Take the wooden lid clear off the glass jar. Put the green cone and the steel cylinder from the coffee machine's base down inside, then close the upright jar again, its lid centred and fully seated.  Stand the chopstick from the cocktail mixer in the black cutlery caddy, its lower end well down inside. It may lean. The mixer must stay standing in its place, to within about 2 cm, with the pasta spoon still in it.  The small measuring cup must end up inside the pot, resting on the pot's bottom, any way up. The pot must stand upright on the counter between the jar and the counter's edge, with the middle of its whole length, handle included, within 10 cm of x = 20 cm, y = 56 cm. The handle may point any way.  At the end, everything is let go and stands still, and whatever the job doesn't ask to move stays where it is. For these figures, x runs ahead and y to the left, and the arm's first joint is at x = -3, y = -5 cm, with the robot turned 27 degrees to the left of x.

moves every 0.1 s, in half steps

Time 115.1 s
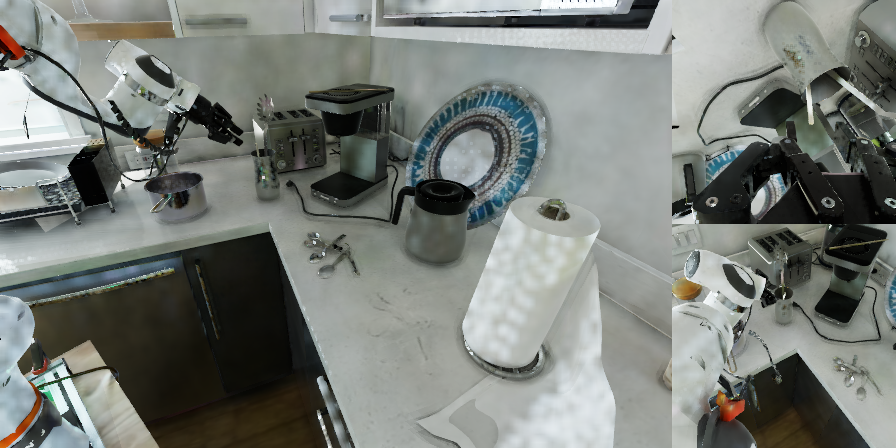C532 R429573494560569540485461591042e377505353

R497502497
R497502497
R497502497
R497502497
R497502497
R513520512
R528540528
R543556539498498499500
R554564552
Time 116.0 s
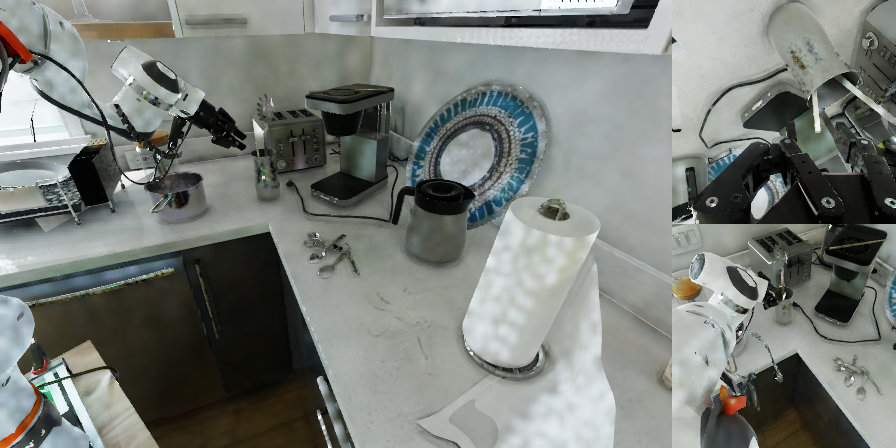C532 R432578495560570538486462592042e378506356

R551556551
R543544547
R529524537504494499500
R517508527504494499500
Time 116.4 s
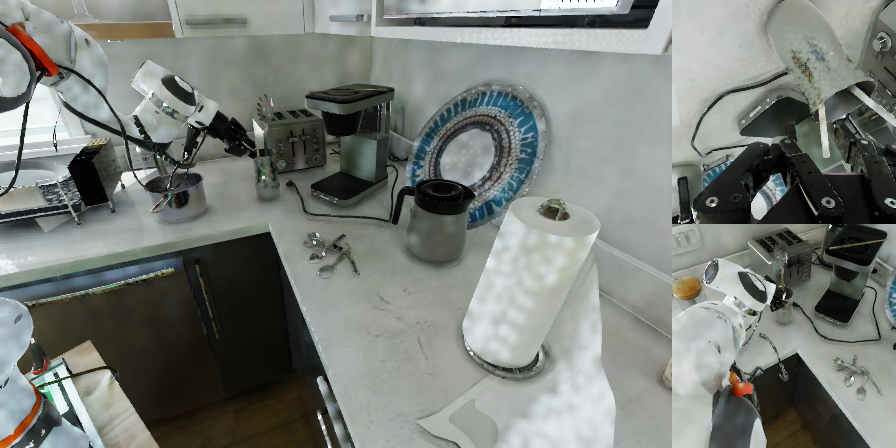C532 R437586499561570538486463592042e379510362

R509498521504496499460
R506494516502496501460
R507496514502496501462
R505500512502496501471
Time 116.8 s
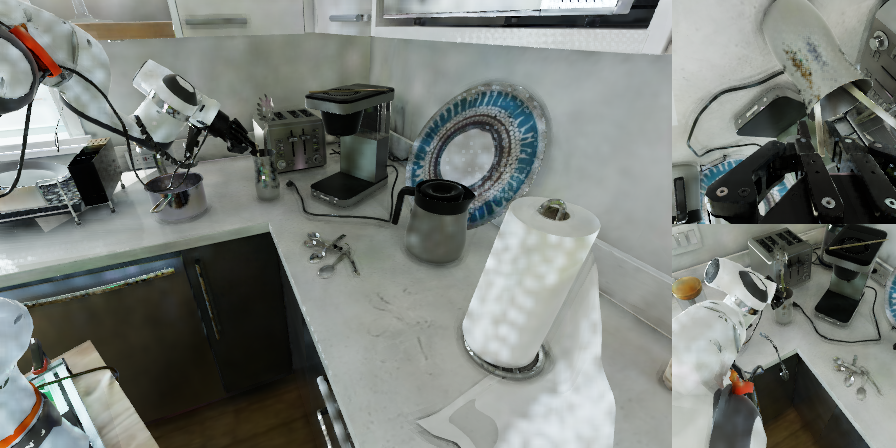C532 R437585500560570539485462591015e379511362

R506502510502496501480
R504504507502498501490
R503506505
R499504502
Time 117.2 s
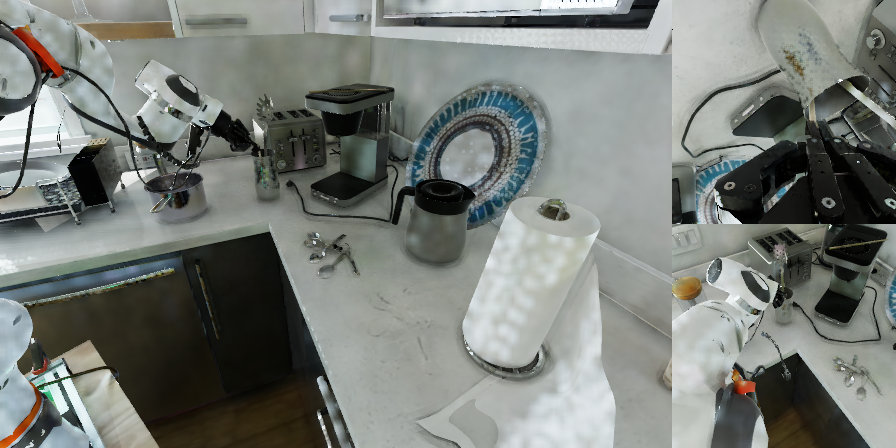C532 R439585501560569540484461591005e380511363

R498504501
R496504501
R496504501
R496504501
R496504501
R497486495
R496470491
R496442482
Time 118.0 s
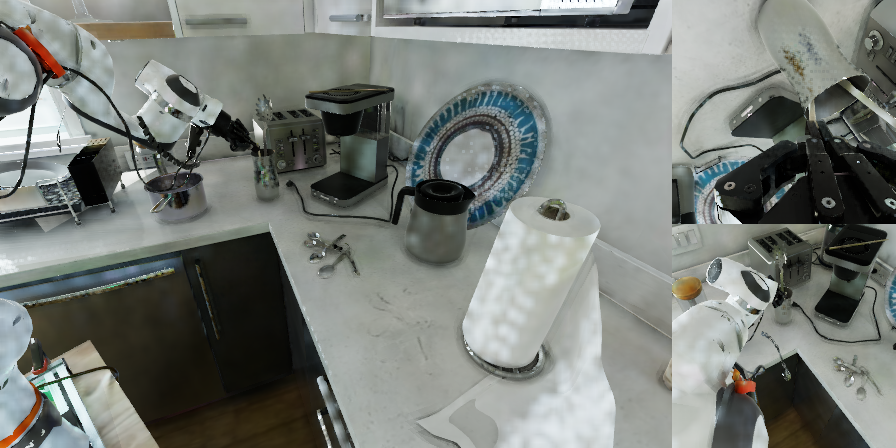C532 R438584501560569540484461591005e380511362

R498414477
R499386465
R500372452
R502370440
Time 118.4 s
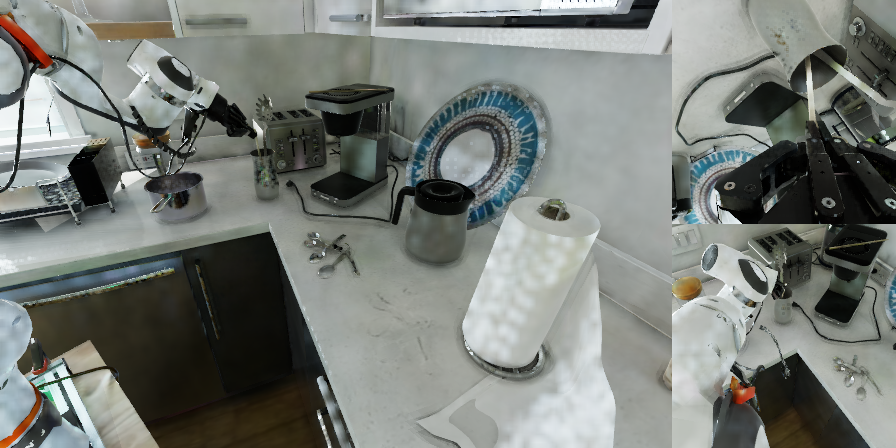C532 R438571500559569542483459590005e380508358

R504374433
R505380429
R505384427
R505386427
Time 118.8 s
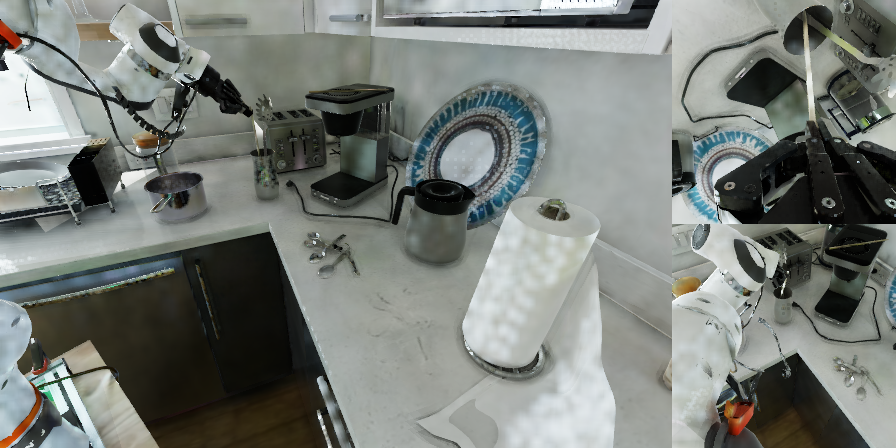C532 R438554494560568542483459590005e379504350

R505388427
R491400433496498501496
R479414439496494501496
R451444450498484501496
